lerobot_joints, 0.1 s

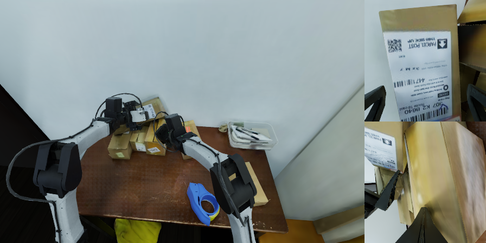R joints 34 121 95 -9 -12 66, 473 76 145, 54 63 -57, -16 -59 -80, 0. L joints -5 117 91 -5 20 71, 578 183 176, 77 -41 -48, -61 -26 -75, 98. Camera -51 -66 791, 69 3 -72, 6 -100 1
{"right_j1.pos": 34.0, "right_j2.pos": 121.4, "right_j3.pos": 94.8, "right_j4.pos": -8.8, "right_j5.pos": -12.5, "right_j6.pos": 66.0, "right_grip.pos": 0, "left_j1.pos": -5.1, "left_j2.pos": 117.1, "left_j3.pos": 91.0, "left_j4.pos": -5.1, "left_j5.pos": 20.2, "left_j6.pos": 71.1, "left_grip.pos": 100}

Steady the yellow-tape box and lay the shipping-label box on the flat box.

{"right_j1.pos": 33.9, "right_j2.pos": 122.6, "right_j3.pos": 95.3, "right_j4.pos": -9.7, "right_j5.pos": -12.8, "right_j6.pos": 65.4, "right_grip.pos": 0, "left_j1.pos": -5.2, "left_j2.pos": 117.2, "left_j3.pos": 90.2, "left_j4.pos": -4.2, "left_j5.pos": 19.2, "left_j6.pos": 70.5, "left_grip.pos": 100}
